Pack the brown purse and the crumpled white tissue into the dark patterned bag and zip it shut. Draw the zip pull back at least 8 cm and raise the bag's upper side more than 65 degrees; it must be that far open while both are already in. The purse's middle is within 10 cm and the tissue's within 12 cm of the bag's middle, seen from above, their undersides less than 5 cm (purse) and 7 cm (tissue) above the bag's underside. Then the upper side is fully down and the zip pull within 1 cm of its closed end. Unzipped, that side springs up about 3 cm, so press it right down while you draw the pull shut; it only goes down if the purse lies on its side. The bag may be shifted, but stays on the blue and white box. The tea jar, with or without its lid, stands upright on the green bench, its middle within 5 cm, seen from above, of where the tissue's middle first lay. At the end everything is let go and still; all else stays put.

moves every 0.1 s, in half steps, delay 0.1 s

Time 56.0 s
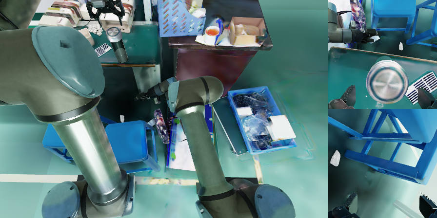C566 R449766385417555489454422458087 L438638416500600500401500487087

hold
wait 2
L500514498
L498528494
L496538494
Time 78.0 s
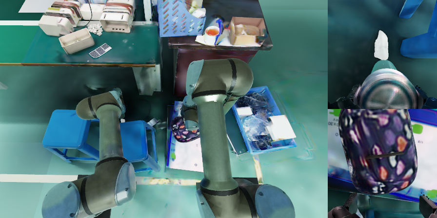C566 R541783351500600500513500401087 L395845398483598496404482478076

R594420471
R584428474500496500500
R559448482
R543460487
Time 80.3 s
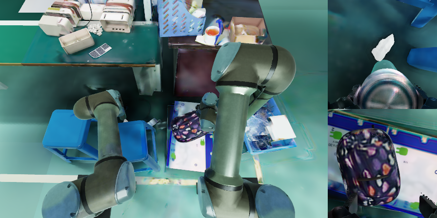C566 R559767345500600499515499401087 L397846395489599498407489464076

L496496504
L498498502
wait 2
L487500487502498504490
L474500474504496506490
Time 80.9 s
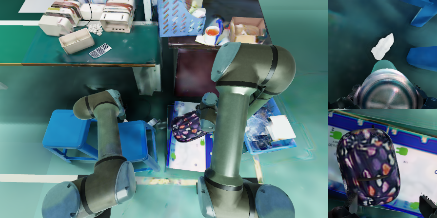C566 R559768345500600499515499401087 L396846394488599498408488464076

L479500458504494506490
L493498453504494504490
L523500466500494498490
L537500483498494494490
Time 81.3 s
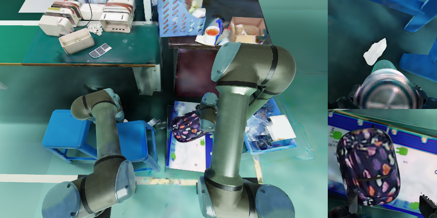C566 R559768345500600499515499401087 L394846386485599500409486460076

L550500498499494490490
L550500496499494492490
L550502498499492490490
L550502500497492490490
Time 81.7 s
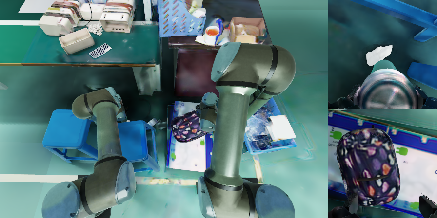C566 R559768345500600499515499401087 L403846386490600498410491456076

L546502499497494490490
L544502499499496492490
L526500500
L514500499
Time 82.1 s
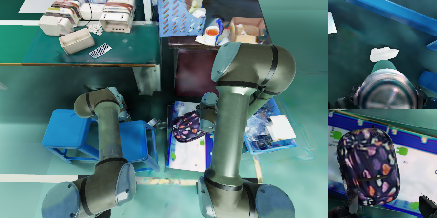C566 R559768345500600499515499401087 L410846386496600497412495453076

hold
hold
hold
L492500505498490502490
L481500511498480502490
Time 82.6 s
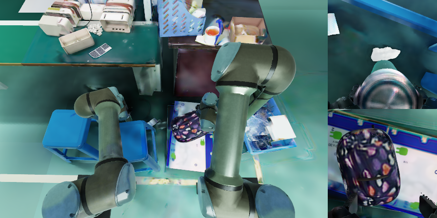C566 R559768345500600499515499401087 L410846386496600497412495453076

L473500508496472504490
L474504498496470502490
L477504488496470504490
L477502484496470504490
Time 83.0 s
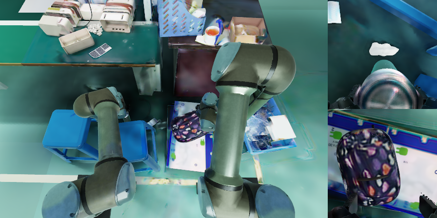C566 R559768345500600499515499401087 L405846388495600494422492437076

L477502480496470504490
L475500482496470504490
L477500482498470504490
L479500480498470504490
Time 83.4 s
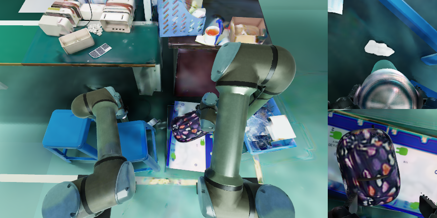C566 R559768345500600499515499401087 L401846384494599491436489424076

L482500477498470504490
L484498479498470504490
L488498475496470506490
L492500475498470506490
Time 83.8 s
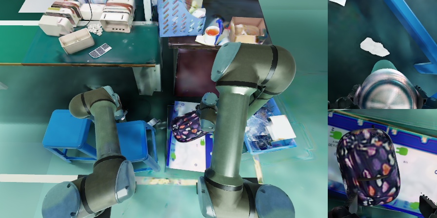C566 R559768345500600499515499401087 L399846380493599488452486414076

L498500474498470506490
L502500476498472504490
L511498487500474502490
L518500495500476502490
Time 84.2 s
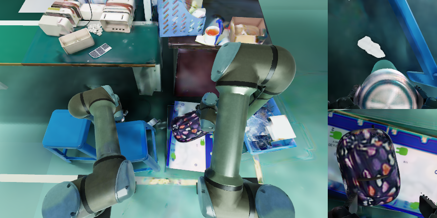C566 R559768345500600499515499401087 L399846376493599485468484407076

L524500502502476500490
L522500502502476500490
L522502500502476500490
L524500502502476502490
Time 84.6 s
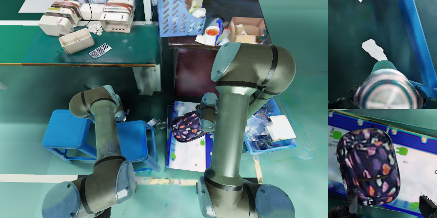C566 R559768345500600499515499401087 L403846376495599486483485403076

L524500504502478500490
L524502504502478500490
L522502506502478500490
L524500506502476502490
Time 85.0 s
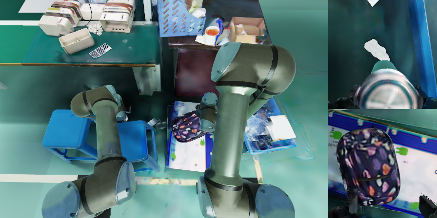C566 R559768345500600499515499401087 L407845378496599487497487401076

L524502502502476500490
L524502504502476500490
L521500508502478500490
L522502506502478500490
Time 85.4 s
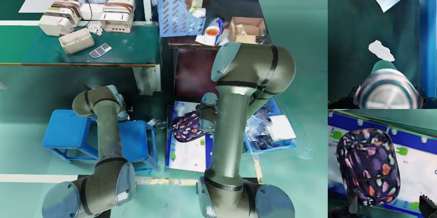C566 R559768345500600499515499401087 L411845379497599488512488401076

L522502506502476500490
L521502508502476500490
L522502506500478500490
L520504503500480500490
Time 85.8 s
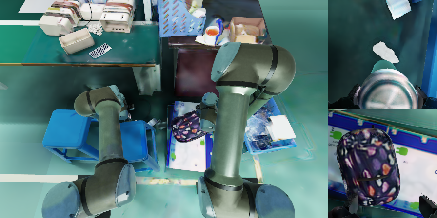C566 R559768345500600499515499401087 L414845381499599489526489404076

L512504499500488500490
L506504498
L502502496
L502502496
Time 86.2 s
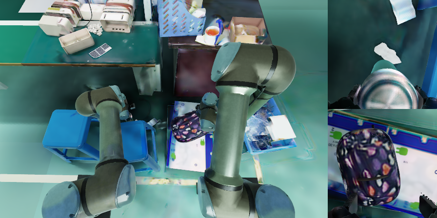C566 R559768345500600499515499401087 L416845381499599489531490406076

L502502496
hold
hold
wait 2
L488502501492494497490
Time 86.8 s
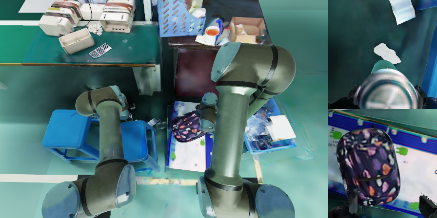C566 R559767345500600499515499401087 L416846381499599489531489406075

L476502504484490497490
L467500506476486496490
L472500502476486496490
L482502501476486496490
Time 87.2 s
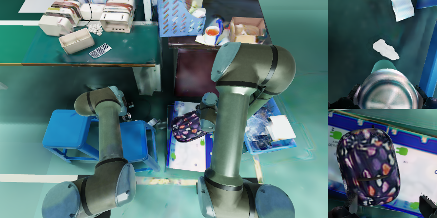C566 R559767345500600499515499401087 L412846381503597477537477410075

L492504499476486498490
L514502499486484501490
L530500498498482506490
L542498499508482507490
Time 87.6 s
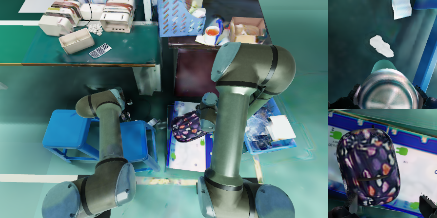C566 R559767345500600499515499401087 L413847380506594468546469417075

L540494507512482507490
L537494509512482507490
L537496511512482507490
L535496515512482507490
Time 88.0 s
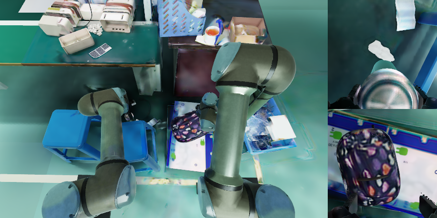C566 R559767345500600499515499401087 L420846381504597475557477421075

L533496514512482507490
L533496516512482507490
L531496516512482505490
L531496518512482505490
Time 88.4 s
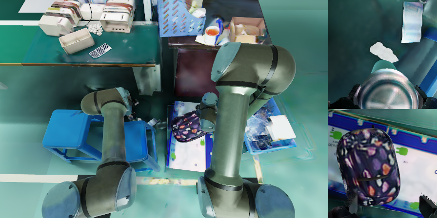C566 R559767345500600499515499401087 L427846384503598482566484426075

L531498518512482505490
L529498520512482505490
L525500516510484505490
L516500507506490502490
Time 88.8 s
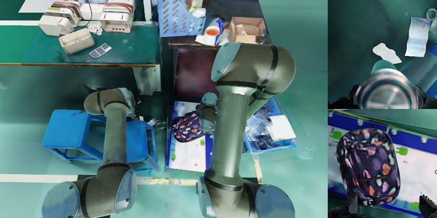C566 R559767345500600499515499401087 L432846387502599489574491434075

L508500503
hold
hold
hold
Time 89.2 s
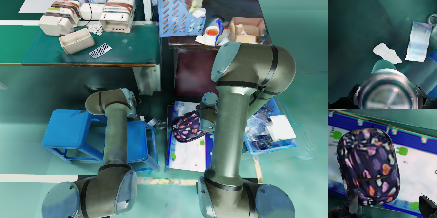C566 R559767345500600499515499401087 L433846387501600490575492435075

L495498488
L492498473498500500490
L509498485500500500490
L527498510504500500490
L540498529508500501490
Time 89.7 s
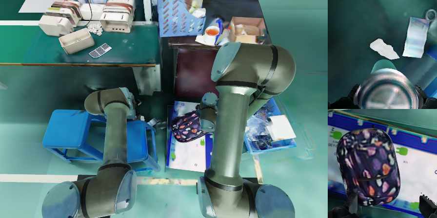C566 R559767345500600499515499401087 L434846385501600491575493435075

L540502527506500500490
L538504529506500500490
L536504531
L530504528506500500490
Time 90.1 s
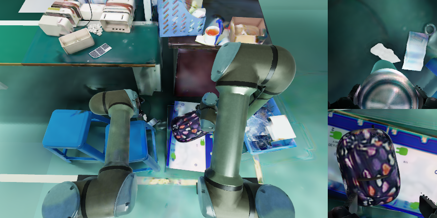C566 R559767345500600499515499401087 L441846391501600495575496435075

L528502530
L517502517
L507502509
L500502496
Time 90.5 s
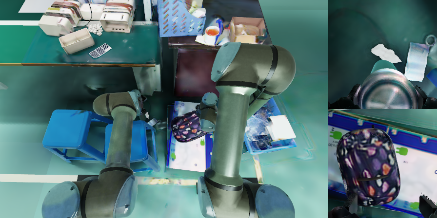C566 R559767345500600499515499401087 L444846395501600497575497434075

L500502496
hold
hold
hold
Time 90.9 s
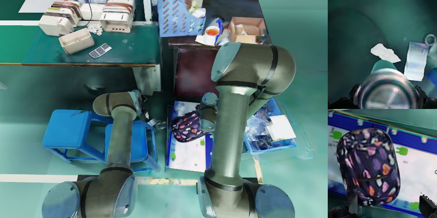C566 R559767345500600499515499401087 L444846394501600497575497434075

L498502494504500502490
L497502490
L510502503
L525498520
L532498534
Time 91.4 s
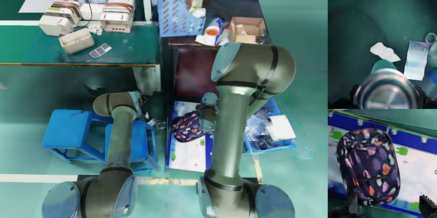C566 R559767345500600499515499401087 L446846395500600499576499434075

L532502526
L530502530502500500490
L532502528
L532500528
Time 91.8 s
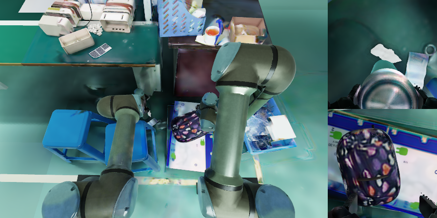C566 R559767345500600499515499401087 L451846401500600499576500434075

L534500527
L534500525
L537502521
L539502517
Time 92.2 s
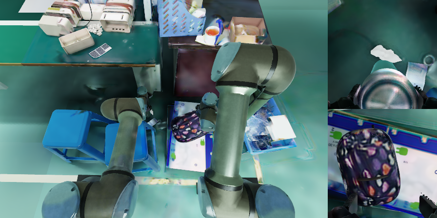C566 R559767345500600499515499401087 L457846406500600499576500434075

L541502513
L541502509
L544500507
L540500505
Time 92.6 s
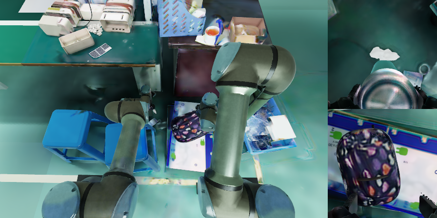C566 R559767345500600499515499401087 L464846408500600499576500434075

L538500505
L522502502
L512502499
hold
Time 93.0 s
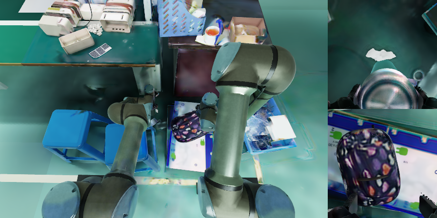C566 R559767345500600499515499401087 L469846408500600499576500434075

hold
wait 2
L497500492502512500490
L491500481504522500490
L477498484506536500490
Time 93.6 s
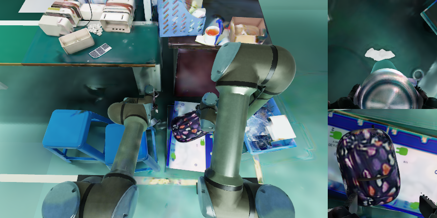C566 R559767345500600499515499401087 L469847406500600500571500430075

L468492500506540498490
L461494507506544498490
L465494507506544500490
L467494516508544501490
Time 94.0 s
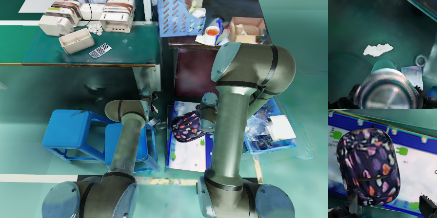C566 R559767345500600499515499401087 L463847405501600503551502414075

L472494520508544501490
L474494526508544501490
L478496524506544502490
L478498526506544502490
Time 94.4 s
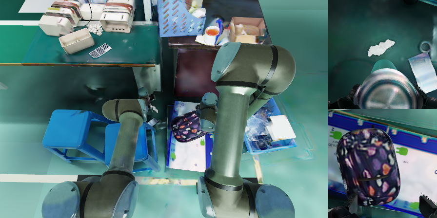C566 R559767345500600499515499401087 L458846409502600508525507403075

L480500527506544502490
L480500525508544503490
L480500525508542505490
L484498527508542505490
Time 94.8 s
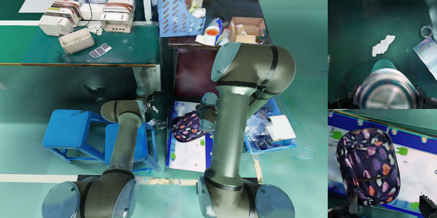C566 R559767345500600499515499401087 L455846413503599511497511401075

L486498529508542505490
L492500529508544505490
L496500530508544505490
L502500530508544507490
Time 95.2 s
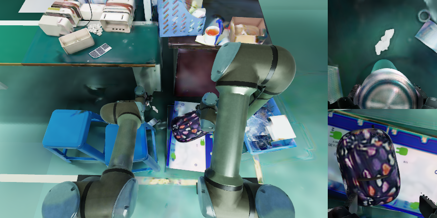C566 R559767345500600499515499401087 L454846419503599516470516406075

L504500526508542507490
L506500523506534506490
L507500517504526504490
L503500508502514502490
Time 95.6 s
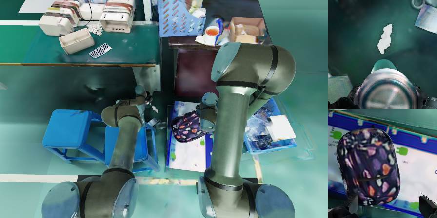C566 R559767345500600499515499401087 L454846423503598518449518416075

L500500502500506500490
hold
hold
L500496504
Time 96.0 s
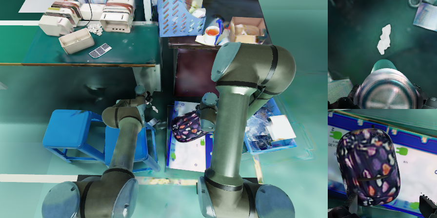C566 R559767345500600499515499401087 L455846423504598518447517417075

L500496504
L500496504
L500498504
hold
hold
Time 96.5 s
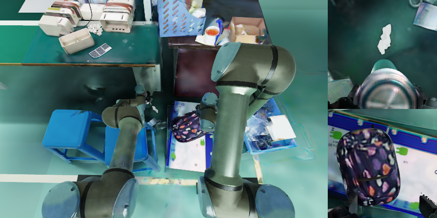C566 R559767345500600499515499401087 L455845424504598519447518417075

L500504494
L500504496
hold
hold
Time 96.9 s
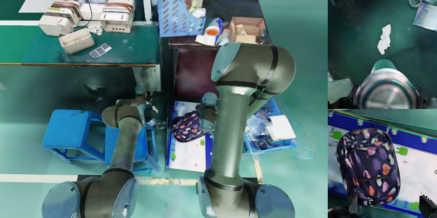C566 R559767345500600499515499401087 L455846424504598518447518417075

hold
hold
L516500497502500500490
L530500496504500498490
L541500491502500500490
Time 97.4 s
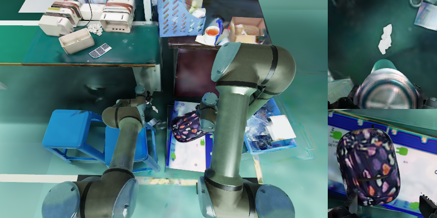C566 R559767345500600499515499401087 L457846423504598519447518417075

L539496489498500500490
L537496485494500502490
L537494485494502502490
L537496487494502502490
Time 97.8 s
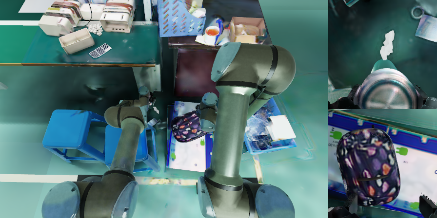C566 R559767345500600499515499401087 L464846420504599516447516417075

L537496487
L537496491494500502490
L539496491
L536494495494500502490
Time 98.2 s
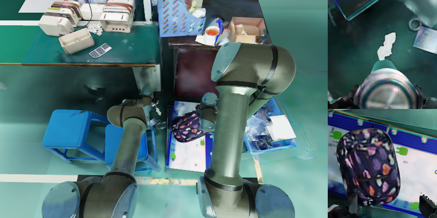C566 R559767345500600499515499401087 L470846417503599513446513417075

L535500489
L520498497
L510500499
hold
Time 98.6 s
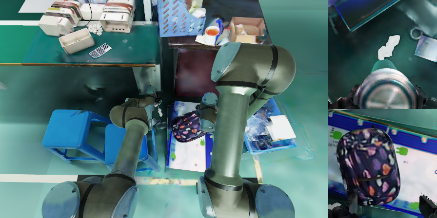C566 R559767345500600499515499401087 L475846416503599511446511416075

hold
hold
L489500487492500503490
L480502474484500505490
L498500472484500505490
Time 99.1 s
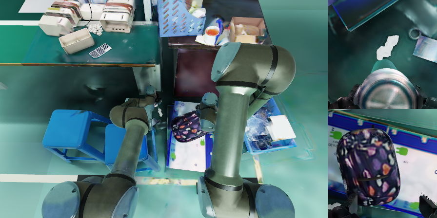C566 R559767345500600499515499401087 L473847413501600506446506416075

L523496484492500501490
L545496491
L548494496
L546496497502500498490
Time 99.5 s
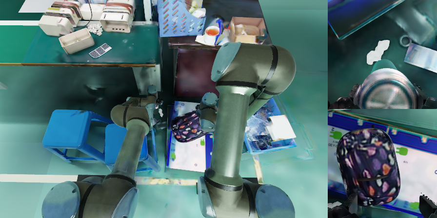C566 R559767345500600499515499401087 L478846411501600503446503416075

L543500491
L526500496
L514500499
hold
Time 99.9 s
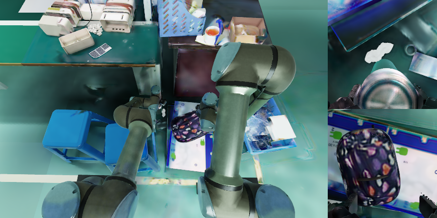C566 R559767345500600499515499401087 L484846410501600503446504416075

hold
hold
hold
L490498501504512500490
L480498503508524499490
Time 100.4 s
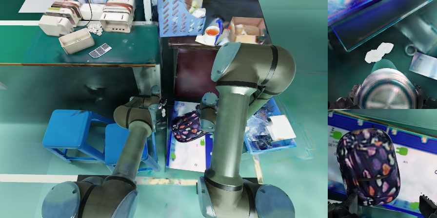C566 R559767345500600499515499401087 L484846410502600504445504416075

L481496515514538497490
L490492531516542497490
L501494534518544497490
L502500528516544499490
